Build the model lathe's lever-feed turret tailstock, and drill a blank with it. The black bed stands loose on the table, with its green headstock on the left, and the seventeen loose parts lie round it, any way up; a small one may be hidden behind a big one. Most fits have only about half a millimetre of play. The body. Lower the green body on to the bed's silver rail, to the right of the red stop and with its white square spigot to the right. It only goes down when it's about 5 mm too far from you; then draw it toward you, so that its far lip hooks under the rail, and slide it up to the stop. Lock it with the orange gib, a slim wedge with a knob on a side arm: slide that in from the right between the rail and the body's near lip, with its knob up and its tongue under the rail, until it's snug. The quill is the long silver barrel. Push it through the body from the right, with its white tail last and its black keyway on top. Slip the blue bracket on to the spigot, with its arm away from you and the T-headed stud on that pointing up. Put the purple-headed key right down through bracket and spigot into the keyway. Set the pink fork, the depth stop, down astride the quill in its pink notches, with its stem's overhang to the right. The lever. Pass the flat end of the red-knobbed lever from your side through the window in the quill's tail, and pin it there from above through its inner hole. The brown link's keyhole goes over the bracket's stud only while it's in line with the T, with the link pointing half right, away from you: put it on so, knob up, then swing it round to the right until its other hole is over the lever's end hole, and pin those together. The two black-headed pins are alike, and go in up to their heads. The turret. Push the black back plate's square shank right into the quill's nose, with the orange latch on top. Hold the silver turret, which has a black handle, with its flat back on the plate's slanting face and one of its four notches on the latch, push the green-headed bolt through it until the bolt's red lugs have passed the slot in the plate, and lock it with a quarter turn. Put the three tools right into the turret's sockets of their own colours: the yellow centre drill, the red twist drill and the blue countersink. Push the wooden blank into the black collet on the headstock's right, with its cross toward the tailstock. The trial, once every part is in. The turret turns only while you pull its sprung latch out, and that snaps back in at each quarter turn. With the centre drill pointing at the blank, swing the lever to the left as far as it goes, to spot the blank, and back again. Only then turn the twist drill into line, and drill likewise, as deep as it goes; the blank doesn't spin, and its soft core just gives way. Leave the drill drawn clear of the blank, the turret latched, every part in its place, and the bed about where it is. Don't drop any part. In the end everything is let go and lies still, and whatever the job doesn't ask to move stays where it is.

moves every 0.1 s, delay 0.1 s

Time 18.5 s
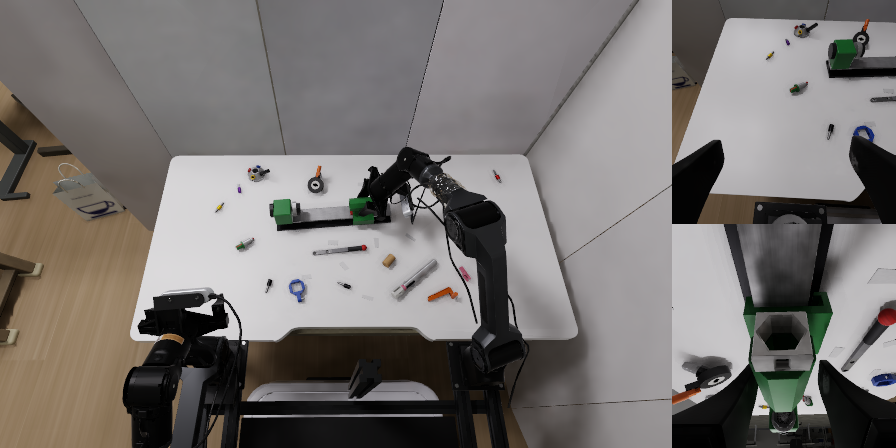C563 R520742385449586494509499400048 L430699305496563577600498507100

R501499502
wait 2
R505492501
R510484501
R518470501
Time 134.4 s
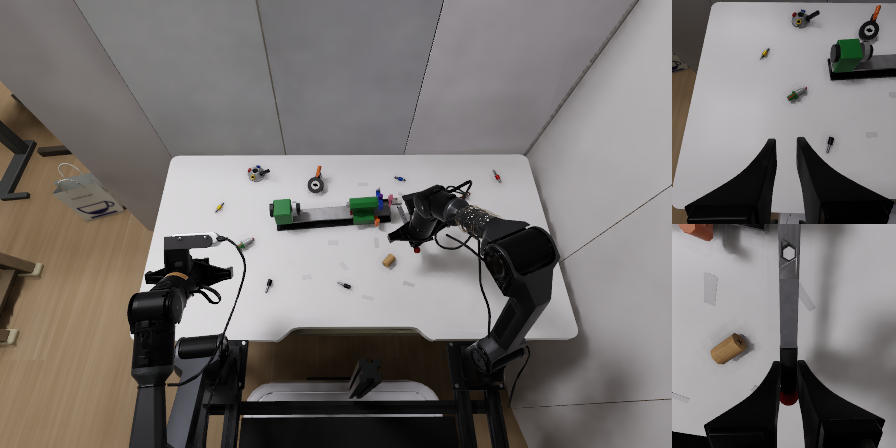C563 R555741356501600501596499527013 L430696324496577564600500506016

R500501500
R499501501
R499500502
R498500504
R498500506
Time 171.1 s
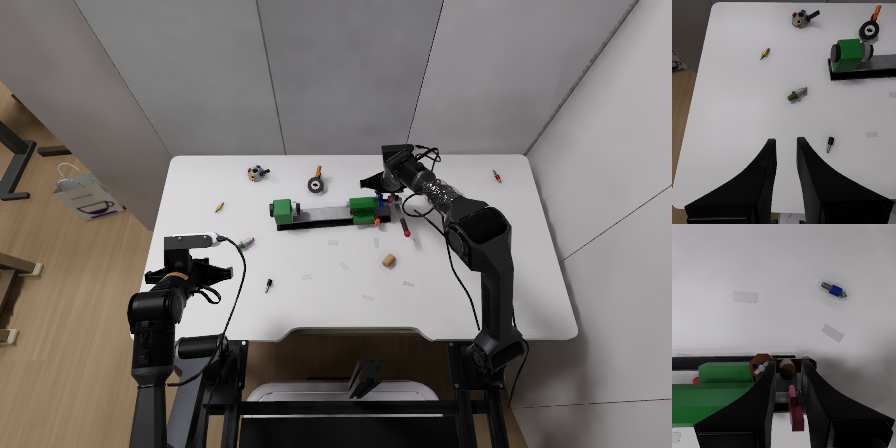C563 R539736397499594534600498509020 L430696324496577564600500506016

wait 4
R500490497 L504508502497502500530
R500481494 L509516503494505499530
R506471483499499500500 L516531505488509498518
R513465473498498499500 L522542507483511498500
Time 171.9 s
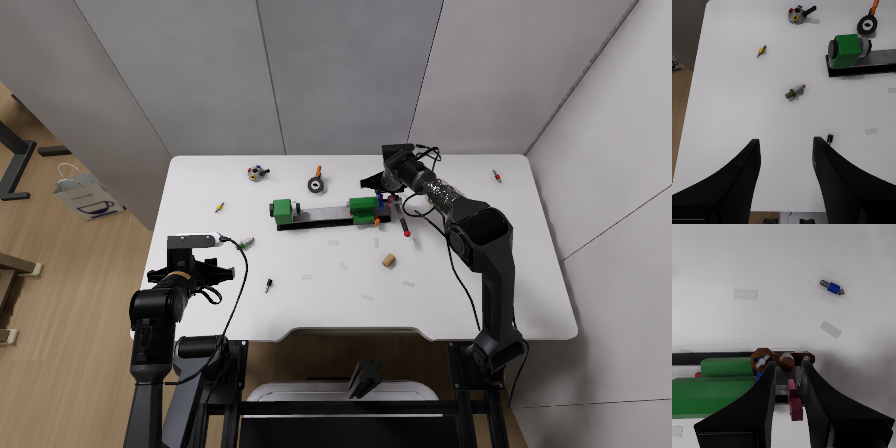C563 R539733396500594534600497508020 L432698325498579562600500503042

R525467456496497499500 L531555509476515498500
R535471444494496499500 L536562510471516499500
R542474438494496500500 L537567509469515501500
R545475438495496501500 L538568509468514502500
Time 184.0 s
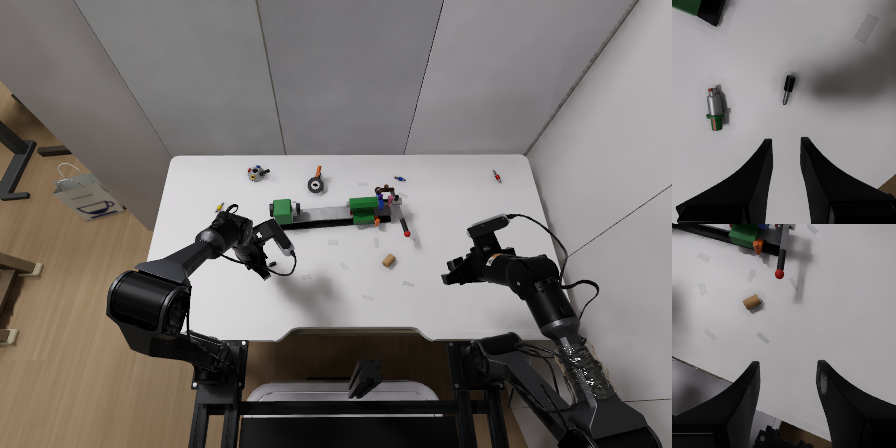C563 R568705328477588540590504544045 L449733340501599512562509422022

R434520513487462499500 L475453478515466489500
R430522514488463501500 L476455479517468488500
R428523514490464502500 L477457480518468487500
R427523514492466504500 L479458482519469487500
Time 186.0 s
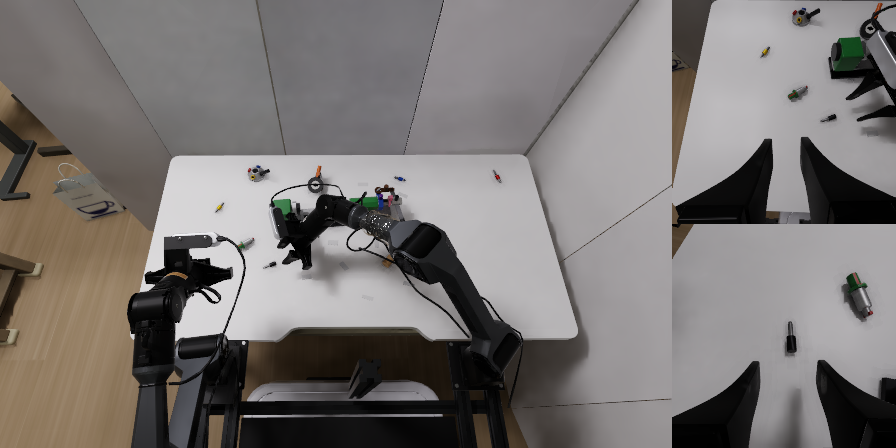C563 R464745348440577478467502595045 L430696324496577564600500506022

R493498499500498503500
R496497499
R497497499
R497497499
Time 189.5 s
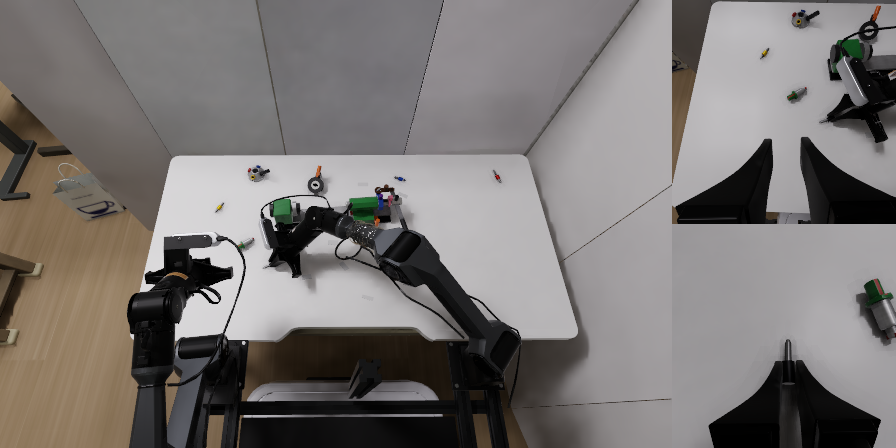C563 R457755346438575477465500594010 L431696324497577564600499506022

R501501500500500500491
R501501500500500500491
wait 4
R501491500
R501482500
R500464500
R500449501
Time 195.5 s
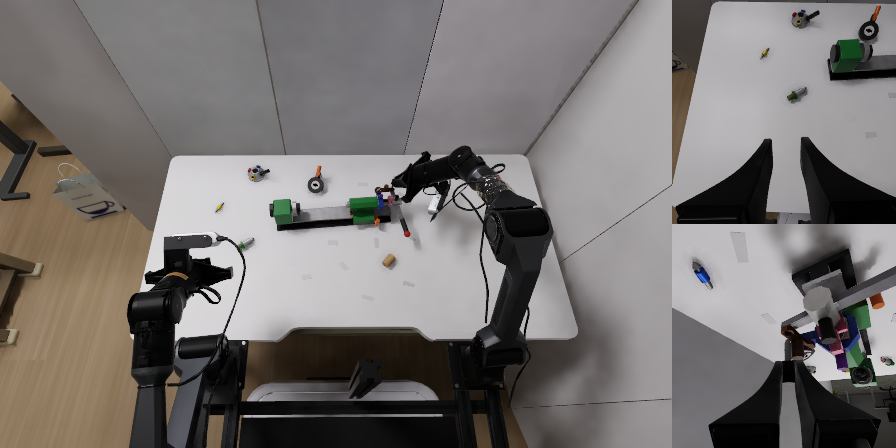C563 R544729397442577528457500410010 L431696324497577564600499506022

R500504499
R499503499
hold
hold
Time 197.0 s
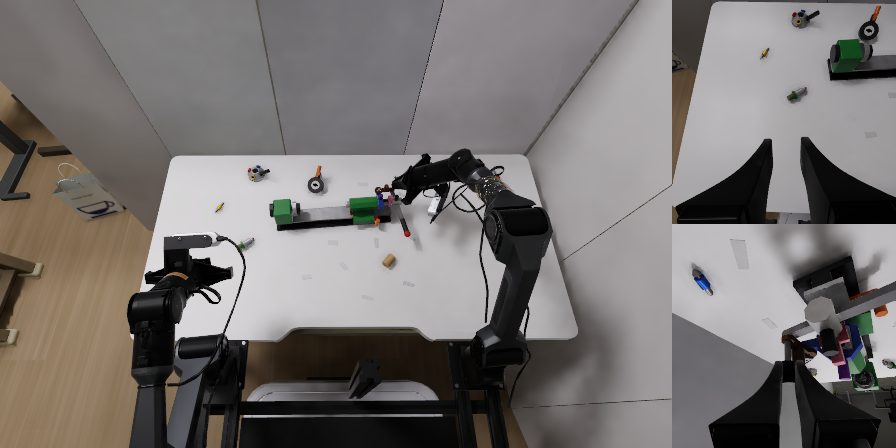C563 R544731397442576528457501410010 L431696324497577564600499506022

R499502499
R498502499
R498502499
R498501499
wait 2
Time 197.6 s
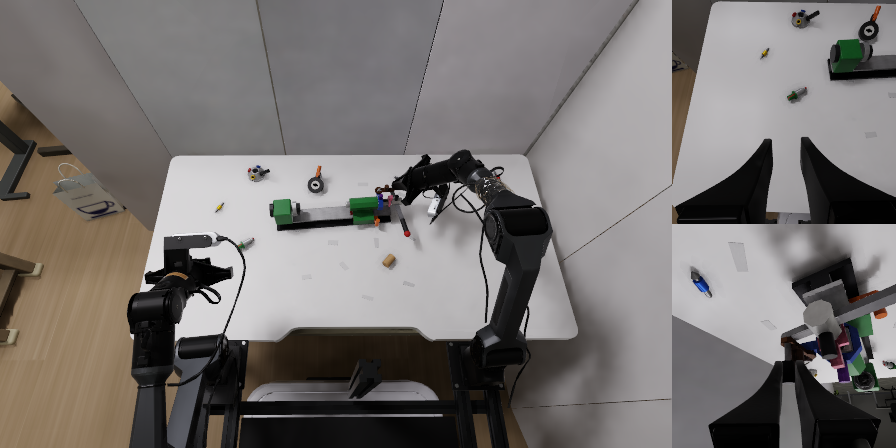C563 R544732397442576528457500410010 L431696324497577564600499506022

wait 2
R499501500
R499502500
R499502500
R499503500
R499503500
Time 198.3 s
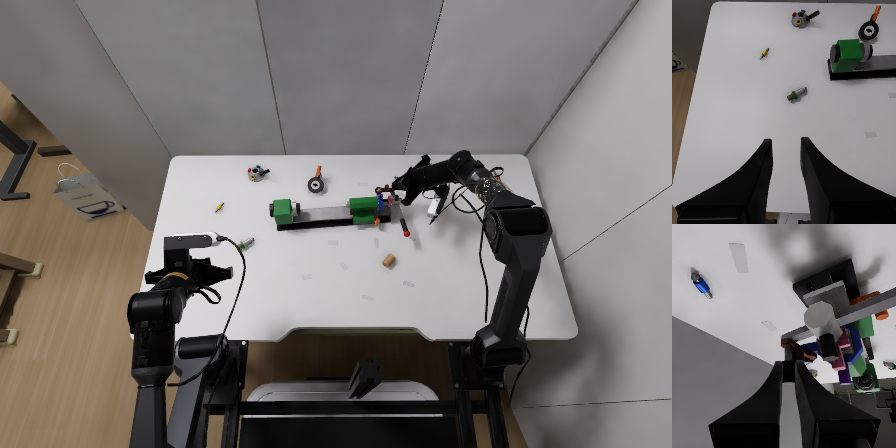C563 R544733397442576528456500410010 L431696324497577564600499506022

R499504500
R499504500
R499506500
R499508499
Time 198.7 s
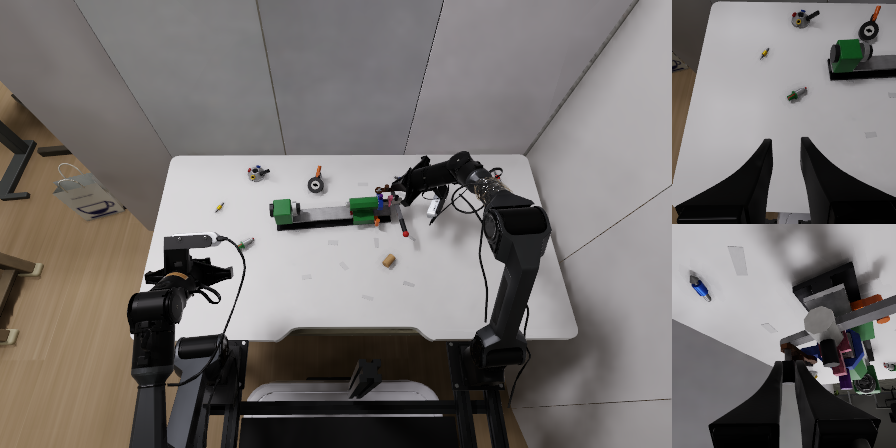C563 R544734397442576528457500410010 L431696324497577564600499506022

R499506499
R499505500
R499504500
R499503500
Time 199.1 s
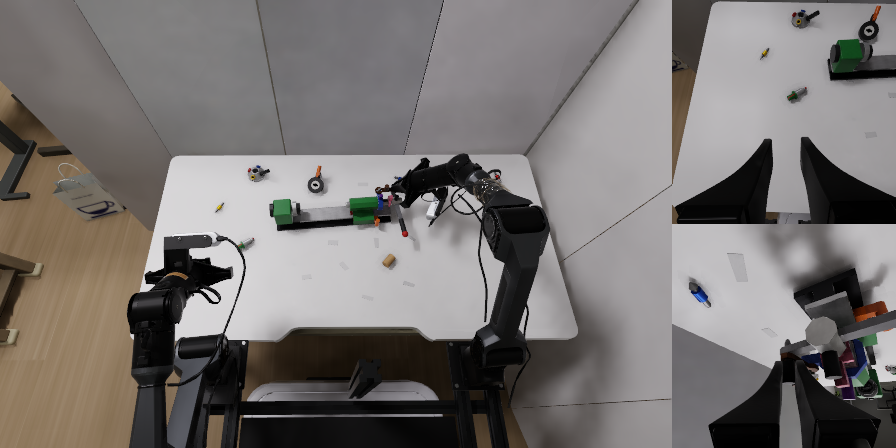C563 R544736397442576529456501410010 L431696324497577564600499506022

R499503500
R499502500
hold
hold
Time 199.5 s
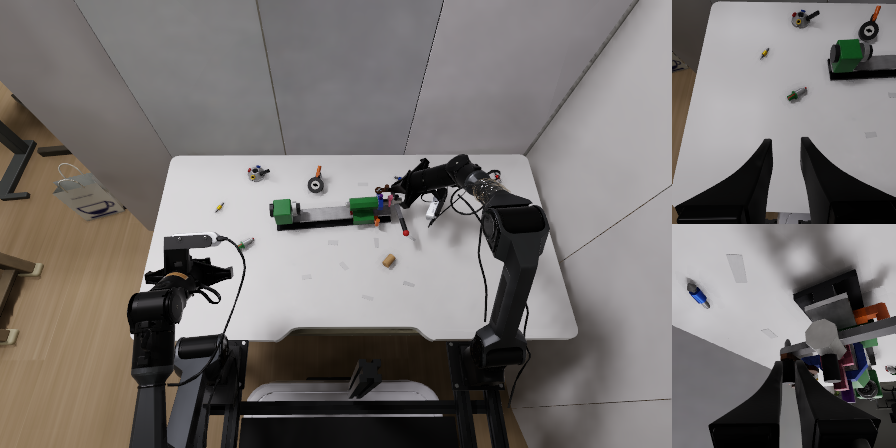C563 R544736397442576529456501410010 L431696324497577564600499506022

R499502499
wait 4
R500501499500500500514
R500501500500500500510
R500500500500500500506
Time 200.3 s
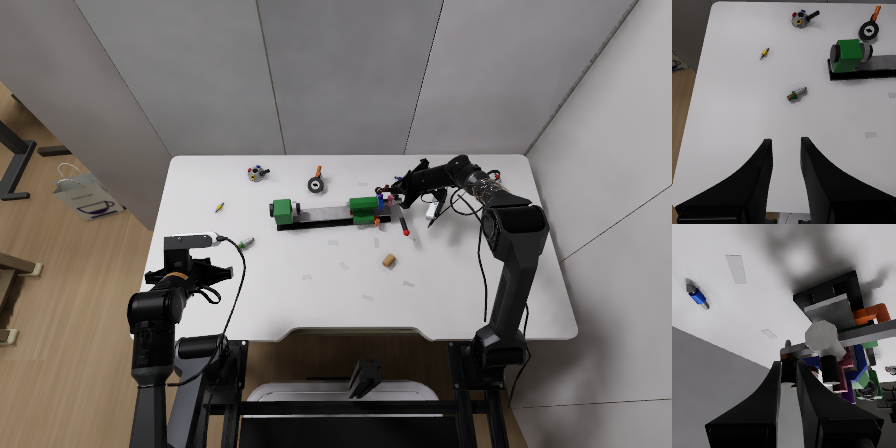C563 R544737397442576529456501410016 L431696324497577564600499506022

hold
R500497500
R500497500
R500497501
R500497501
R500498501
R500498500
R500498500
R500498500
hold
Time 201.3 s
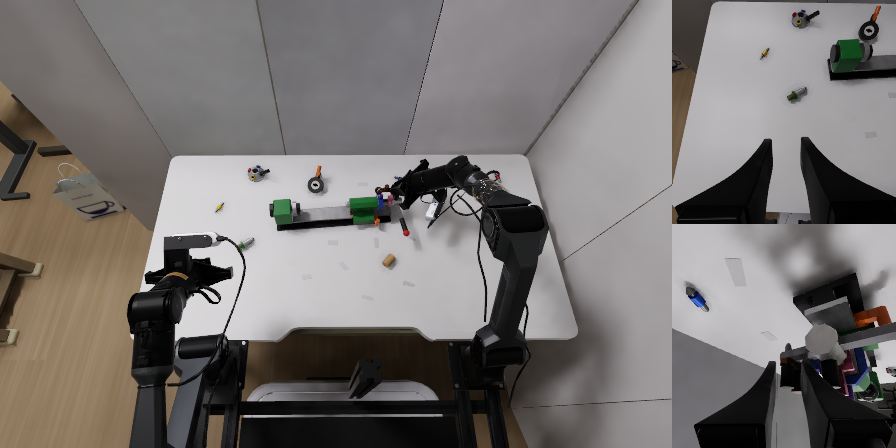C563 R544737397442576529456501410019 L431696324497577564600499506022

hold
hold
hold
R506493497 L504502506496503500523
R511486494 L508505512492505500523
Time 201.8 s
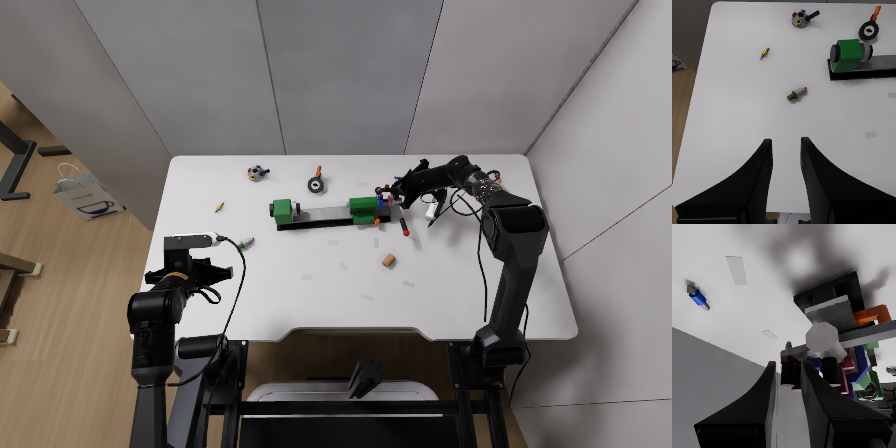C563 R544737397442576529456501410019 L431696324497577564600499506022

R519476488500498499500 L516510524486509500513
R528469483501496497500 L521515532481511501500
R532471470506487490500 L529519544479512502500
R532476459511479484500 L535522552479512502500
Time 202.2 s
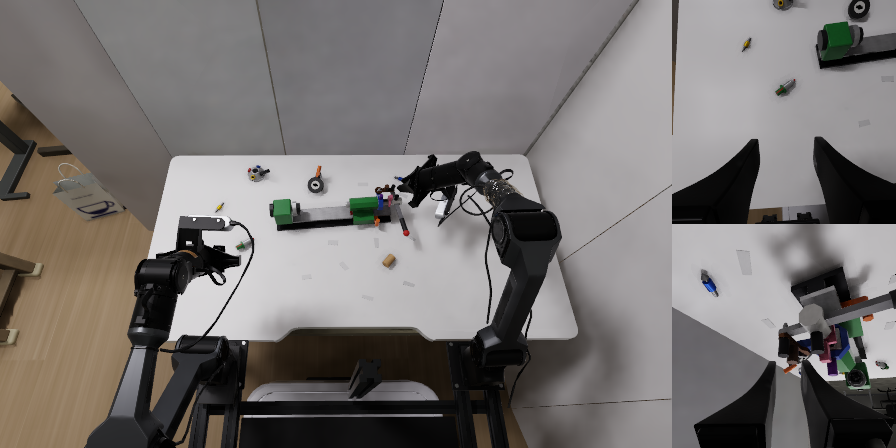C563 R549728393442576529460504409019 L436698332503586551600500494042

R529482452515472479500 L538524556482511503500
R528484452517469477500 L538524558485510503500
R528485453517468477500 L538525559489508503500
R529485454517468477500 L538524559493506502500
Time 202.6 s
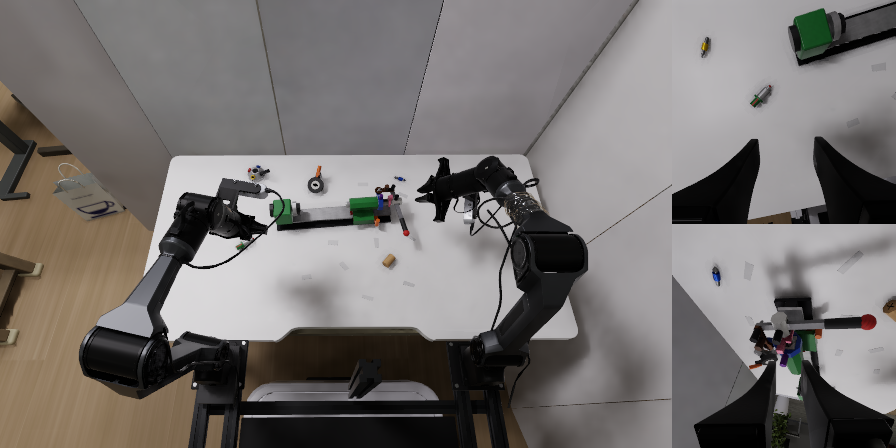C563 R558719378450582527491526404019 L448706351506595530598500481042

R529485454516468476500 L538525559496505502500
R529485455516468476500 L538525559497504501500
R528486456516469475500 L539525559499503501500
R528486456516469475500 L539525558501502500500
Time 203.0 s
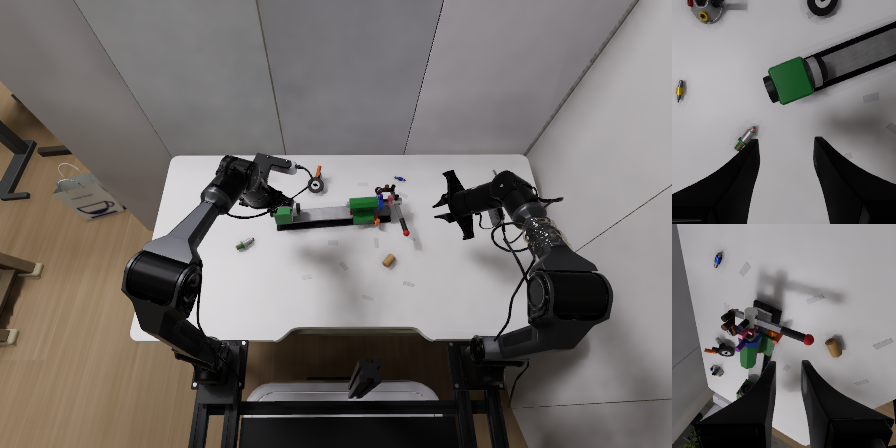C563 R566713363461588529533542416019 L461714371506597524597501474042

R528486457516470475500 L538525558503502499500
R528486457516470474500 L538525558504502499500
R527486458516472473500 L538525558506501498500
R527486459517473472500 L539525558507501497500
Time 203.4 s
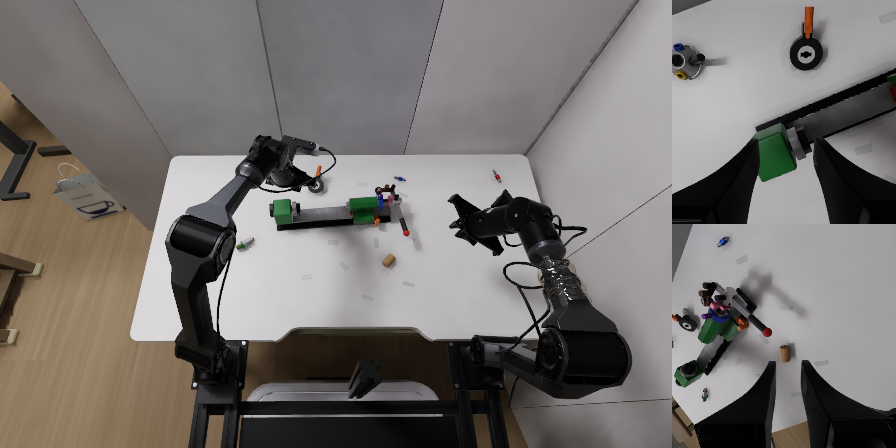C563 R574707348474590535570543442019 L473722391507596527596501471042

R528486461517474471500 L535523552507500497500
R527486461517475470500 L531520547507500497500
R525487466516479472500 L524516537506500497500
R522488470515483474500 L519513530505500498500
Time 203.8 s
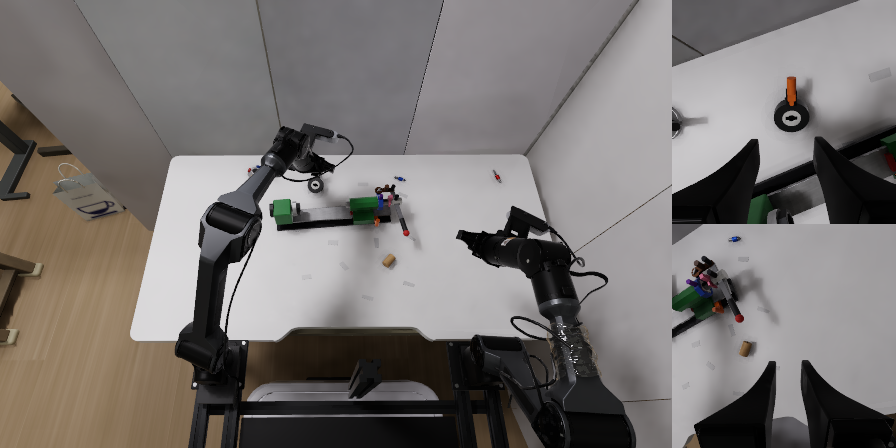C563 R582701334488586549593527475019 L484729409510593535596500471042

R518491477512487479500 L513510520504500498500
R515492482510490482500 L509509514
R512496489506494487500 L505507507
R510497493504496490500 L503505504
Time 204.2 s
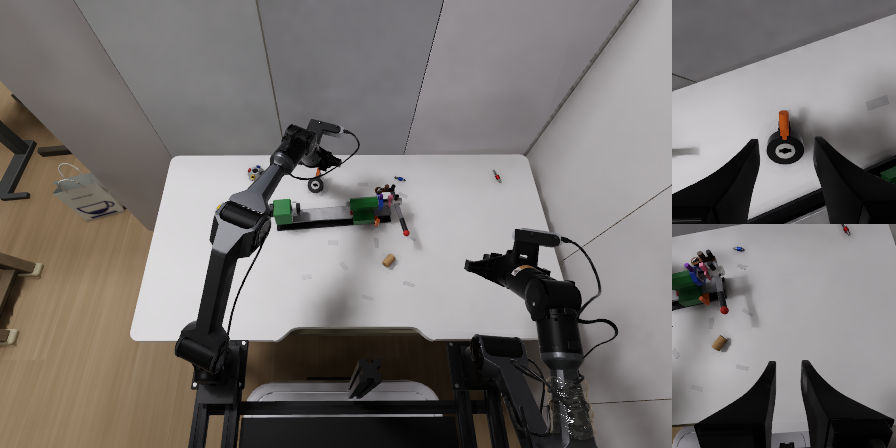C563 R586697326497579562599509493019 L488732416512591539595500470042

R507498497502498494500 L501504500
R506499499501500496500 L500504500
R504500500 L500504499
R504500501 L500504499
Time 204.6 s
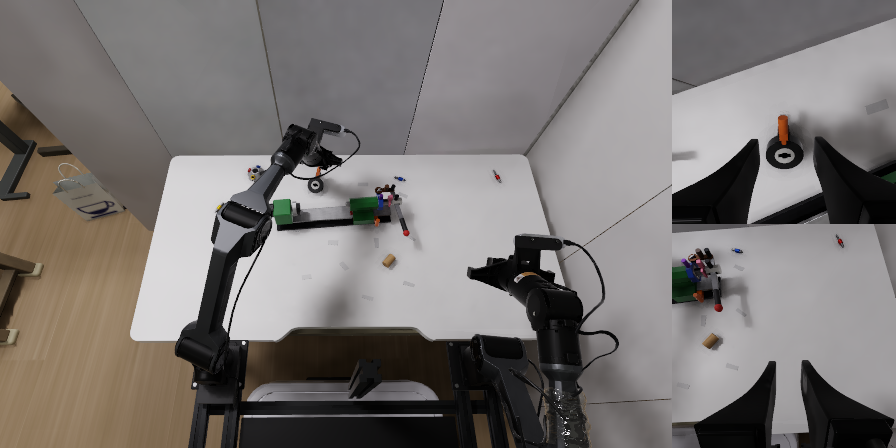C563 R588696325500577564600503496019 L489732416512591540595500470042

R503500501 L500504499
R503500501 L500503499
R503500501 L500502499
R502500501
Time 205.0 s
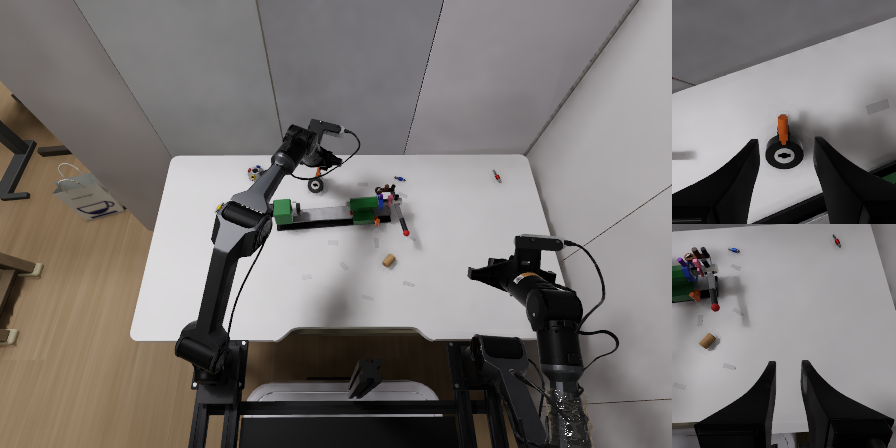C563 R588697325501577564600502496019 L489732416512591539596500471042

hold
hold
L499505501500499500484
L499509502500499500484
L499515504500499500489
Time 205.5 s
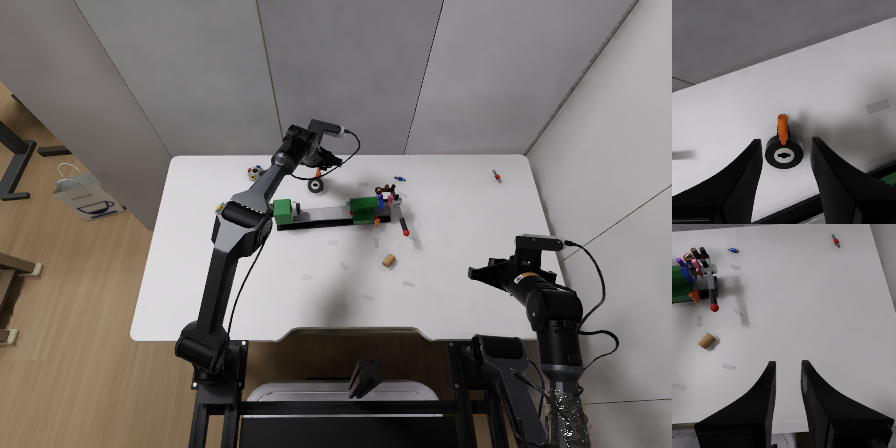C563 R588697325502577564600502495019 L489733416512591539596500471034

L499520506
L500521508
L500521510
L500517510
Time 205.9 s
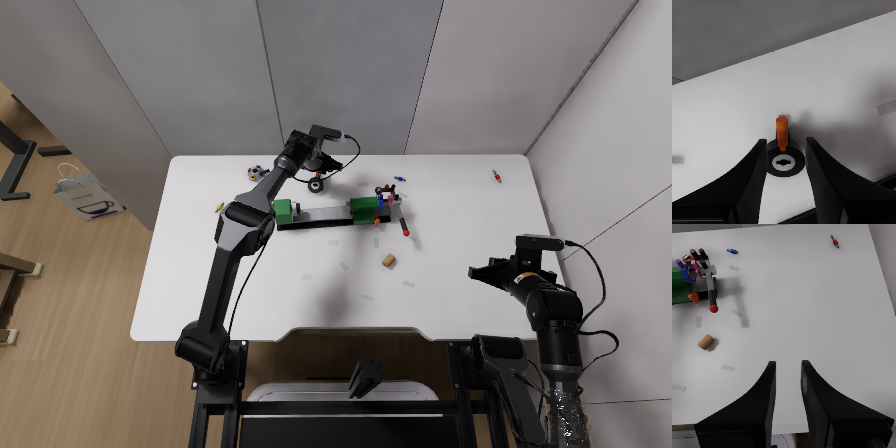C563 R589696325502577564600502495019 L489739417512592538596500471029

L500512511
L500506510
L499502509
L498499507
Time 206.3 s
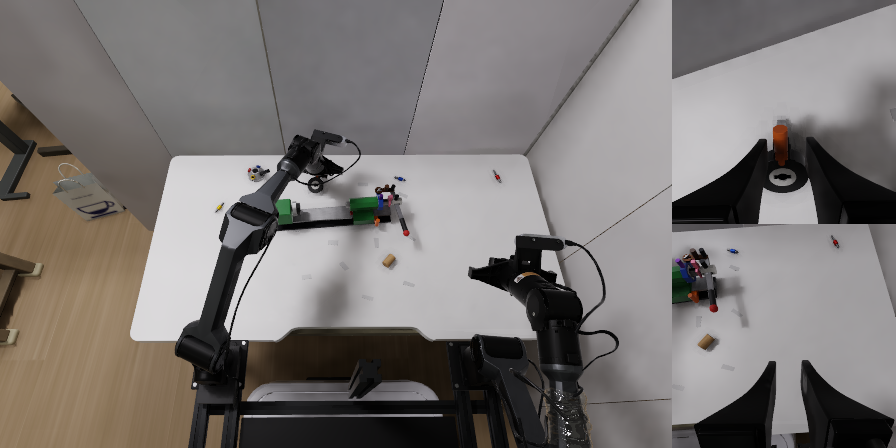C563 R589696325502577564600502495019 L490745418511592537596500471029

L498497507
L498496506
L497496506
L497496505
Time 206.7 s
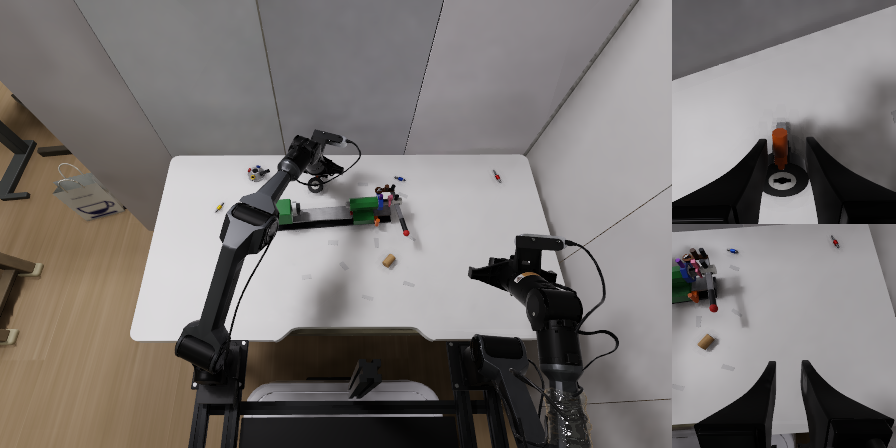C563 R589696325502577564600502495019 L490746419511592537596500471029

L497496505
L498496505
L499497503
L499498502
hold
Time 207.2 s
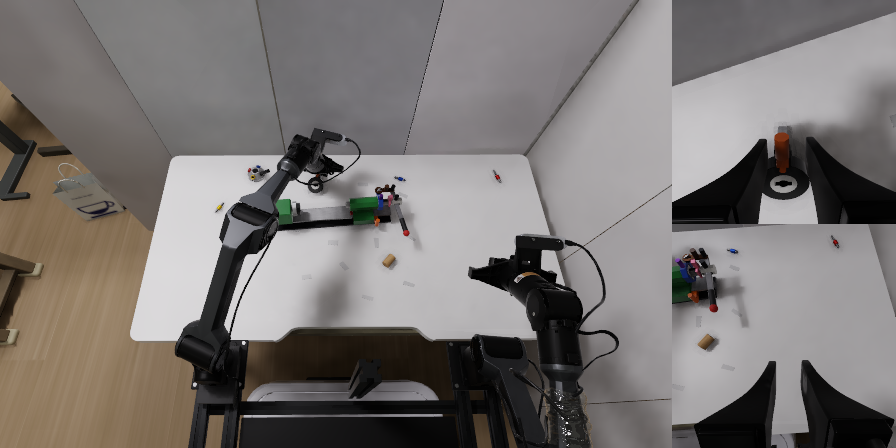C563 R589696325502577564600502495019 L490745420512591539596500471029

hold
hold
hold
L500500499500500500470
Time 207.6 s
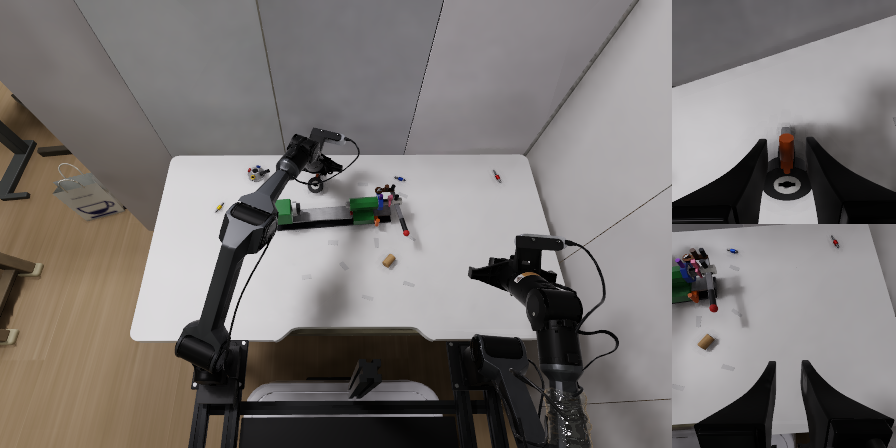C563 R589696325502577564600502495019 L489745420512591539596500472029

L500500500500500500470
L500500499500500500484
L500500499500500500491
L500500499500500500491
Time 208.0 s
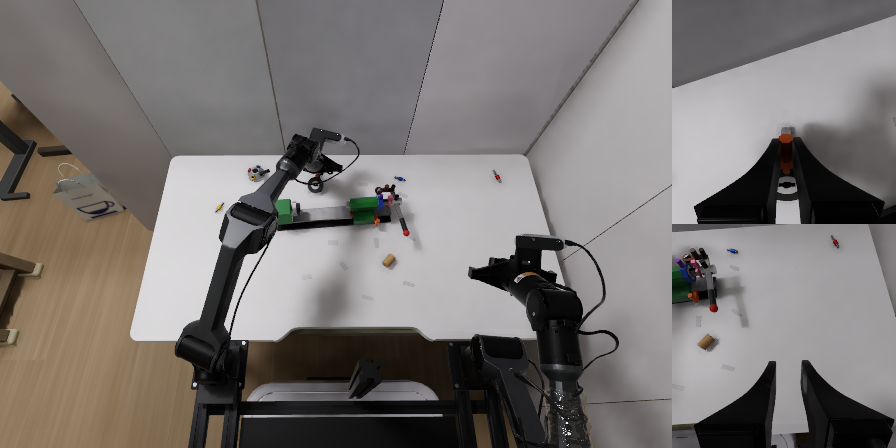C563 R589696325502577564600502495019 L489745420512591539596500472010

L500500499500500500491
hold
hold
hold
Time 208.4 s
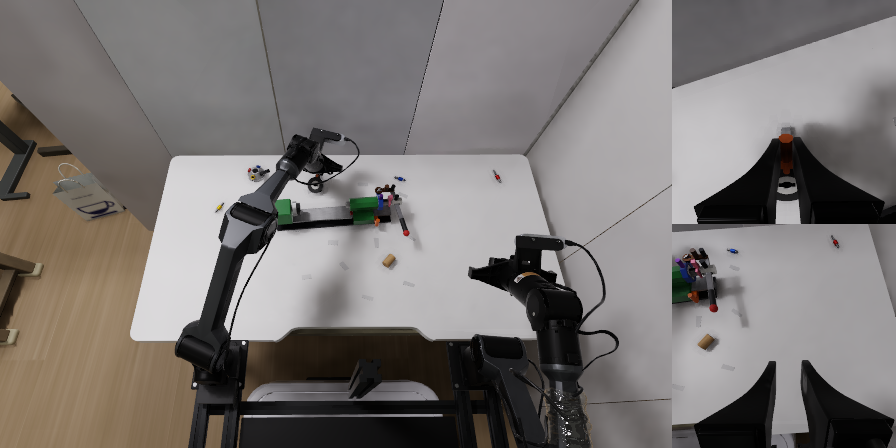C563 R589696325502577564600502495019 L489745420512591539596500472010

hold
L500492499
L500484499499501500491
L502479491497509500491
L505474485497517500491
L508475477497527498491
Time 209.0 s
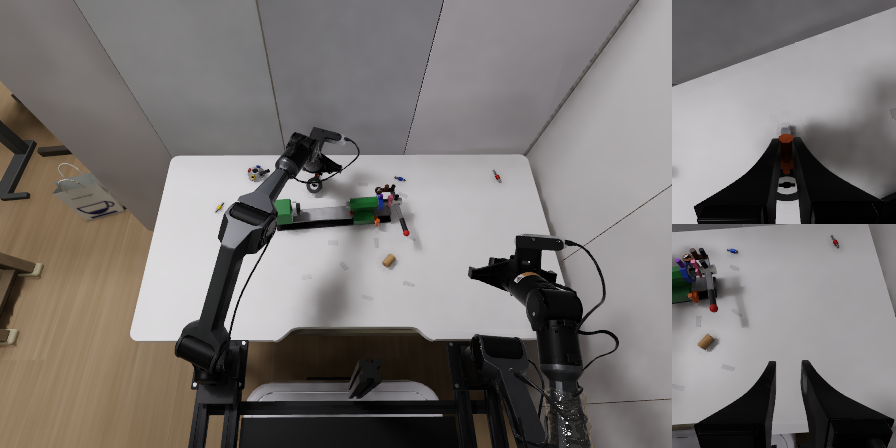C563 R589696325502577564600502495019 L489743418512592536594500467010

L509479470497533497491
L510483466498537495490
L510485465499537493490
L511486464501537491490
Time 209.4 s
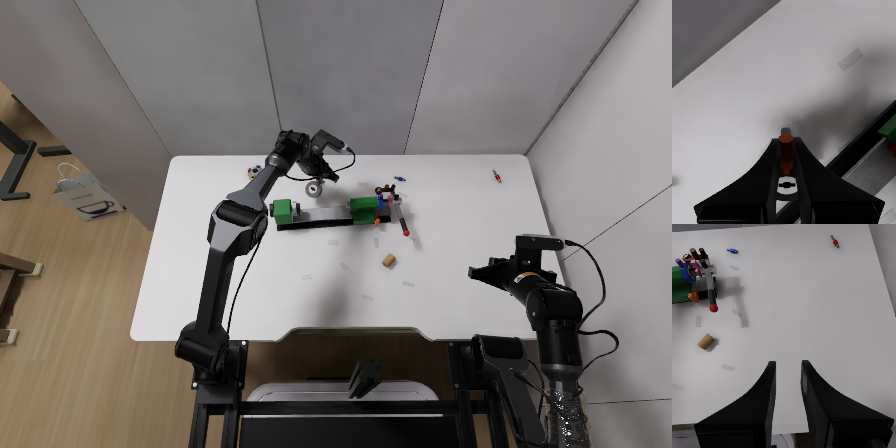C563 R589696325502577564600502495019 L492737410525593527580496440010

L512486464503537489490
L513486463506536487490
L514485462508535486490
L514485466510530485490
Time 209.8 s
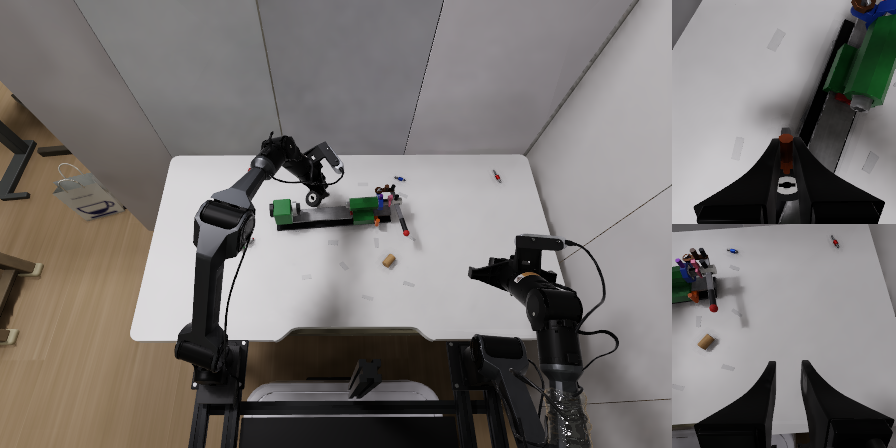C563 R589696325502577564600502495019 L495734396546588512543490410010

L514485471511526485490
L513486478510520487490
L512487483509515489490
L512489491506509492490
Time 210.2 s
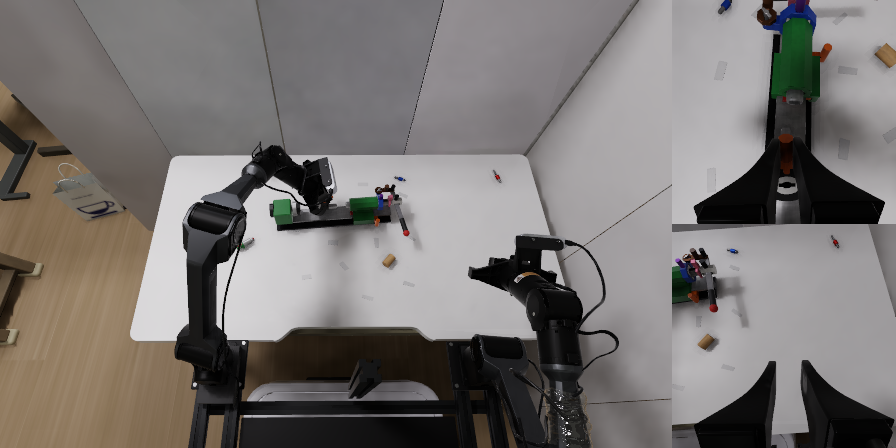C563 R589696325502577564600502495019 L499732385560580505514495401010

L513491497504504495490
L510492501502501497490
L508493501501500497490
L506493500
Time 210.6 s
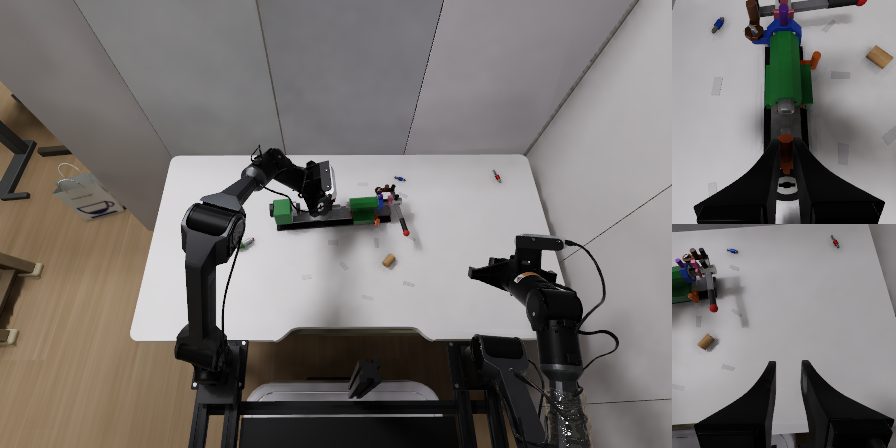C563 R589696325502577564600502495019 L500731384563578505509499400010

L505493501
L505493501
L505493500
L504494500
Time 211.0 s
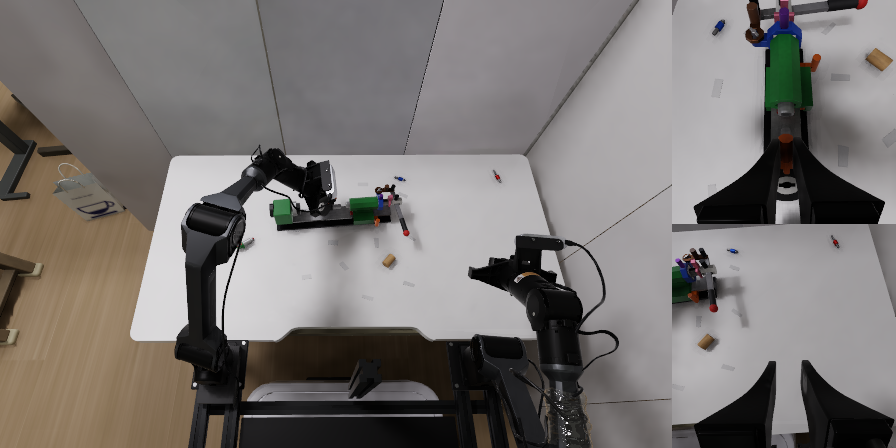C563 R589696325502577564600502495019 L501731384563577505509499400010

L503495500
L502497500
L502498500
hold
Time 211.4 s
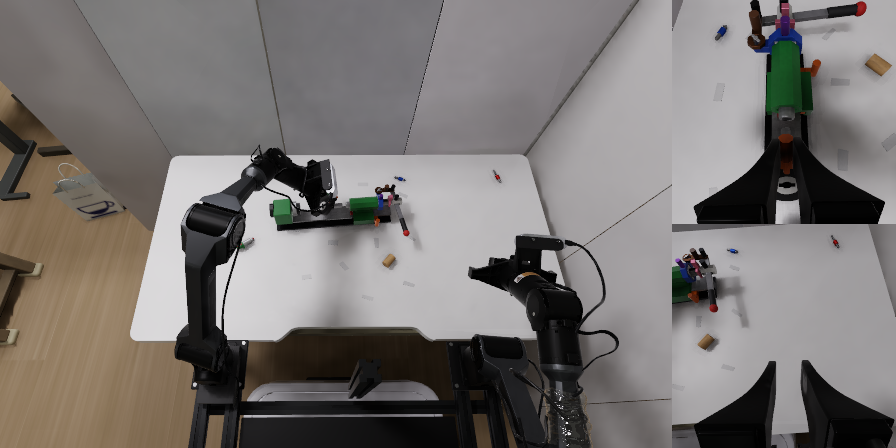C563 R589696325502577564600502495019 L502730385565576506510499400010

hold
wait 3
L501500499500501500490
L502500498501502501490
L504500498
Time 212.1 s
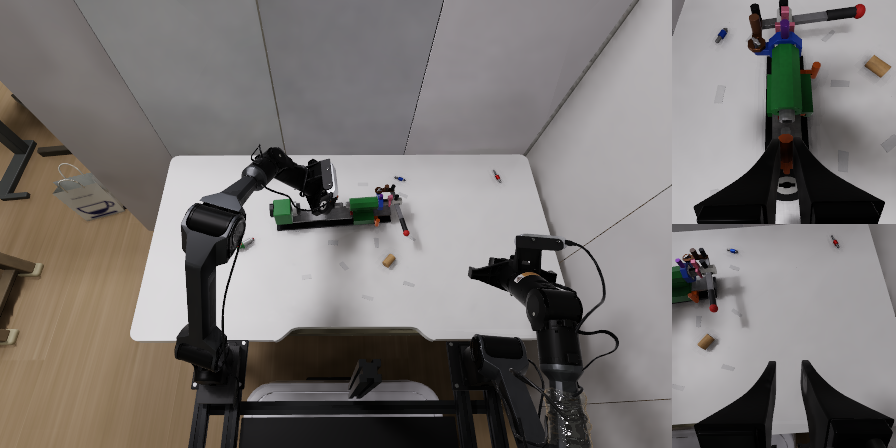C563 R589696325502577564600502495019 L502729385565576506509500400010

L505500499
L503500500
hold
L499503500
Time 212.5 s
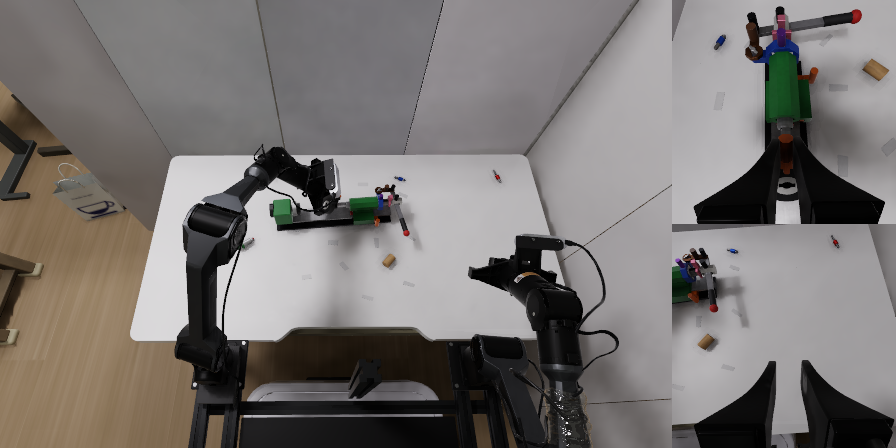C563 R589696325502577564600502495019 L504728384565576506507501400010

L499503500
L499503500
L499503500
L499503500
L499502500
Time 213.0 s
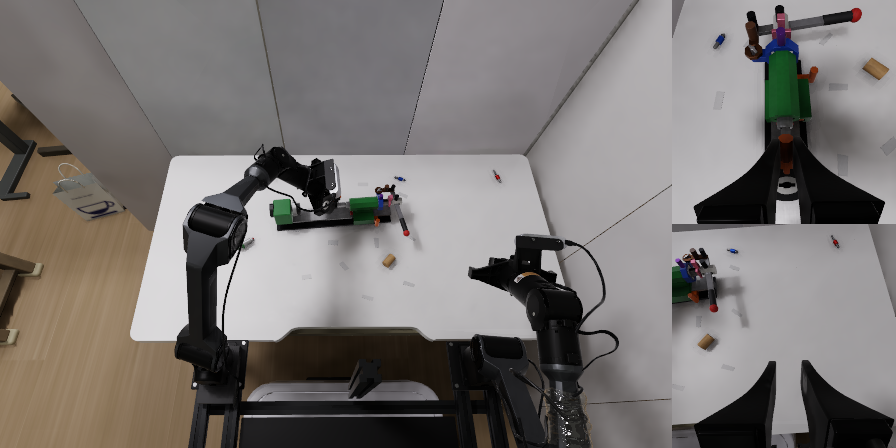C563 R589696325502577564600502495019 L504728384565576506507501400010

L499502500
hold
hold
L500503501
L500504501
L500503501
L500503501
L500502501
L500502501
L500502501
L500502501
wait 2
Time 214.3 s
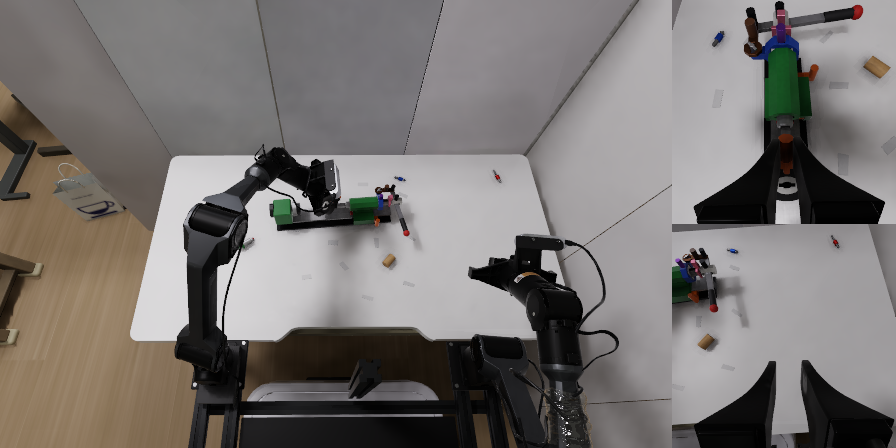C563 R589696325502577564600502495019 L504729384564576505508501400010

hold
L501499501
L502499501
L503499501
L504499500
L506499500
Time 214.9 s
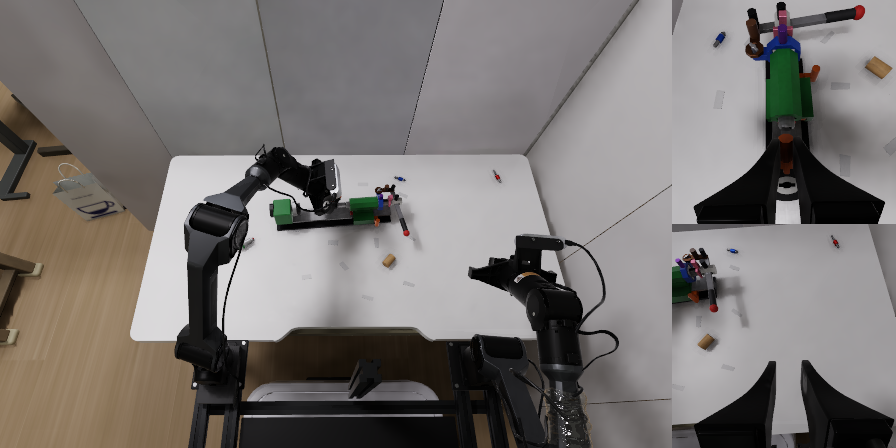C563 R589696325502577564600502495019 L504729385564576506507501400010

L508499500
L507500500
L507500501
L507500501
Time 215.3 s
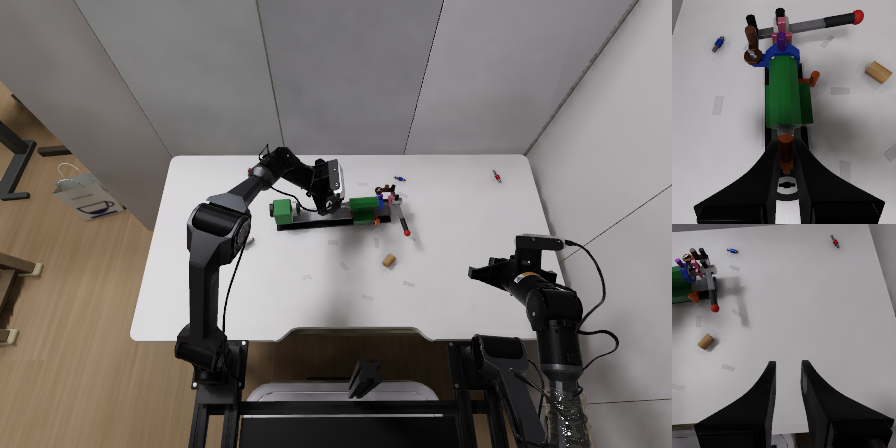C563 R589696325502577564600502495019 L506729385565576505507501400010

L505500501
L506500501
L507500501
L505500501
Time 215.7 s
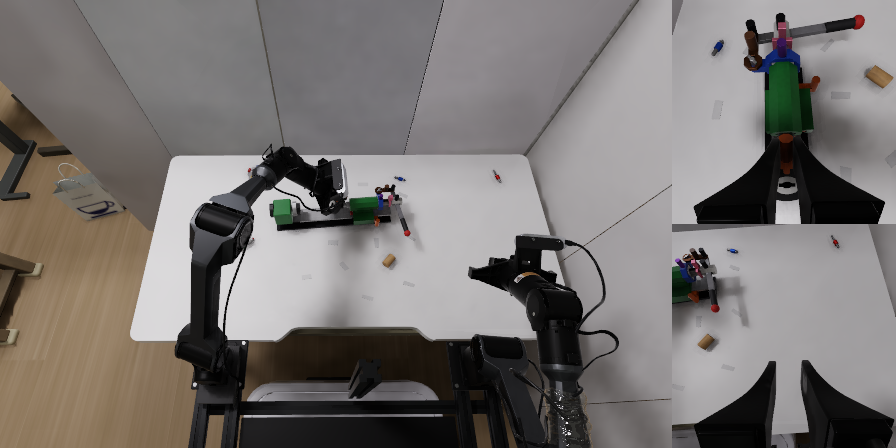C563 R589696325502577564600502495019 L508729385565576505507501400010

L506500501
L507500501
L506500501
L505500501
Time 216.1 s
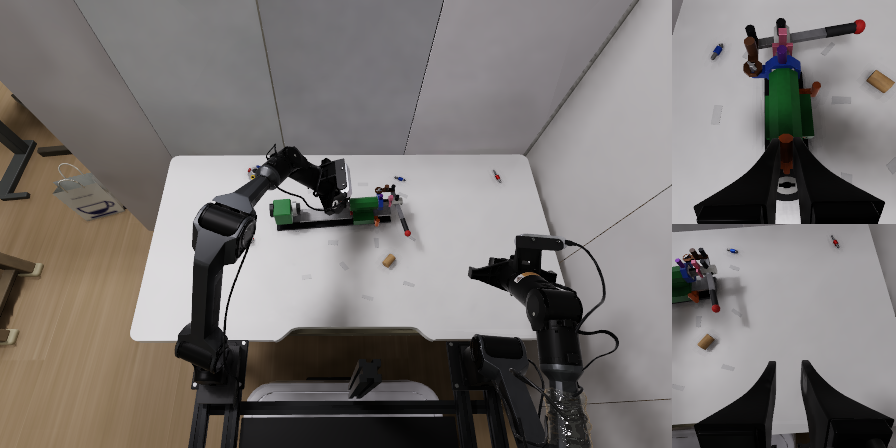C563 R589696325502577564600502495019 L511729385564576505507501400010

L504500500
L504500500
L504500500
L504500500
